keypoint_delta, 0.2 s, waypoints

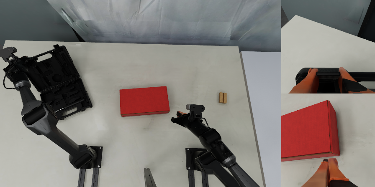R 196 806 150, -32 76 56, 92 39 1, 0. L -629 778 442, -34 63 70, 90 0 44, 27. Camera 971, 0 95 31, 100 0 0

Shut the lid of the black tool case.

R500500500500500500500500500 L516464461499505494507505498
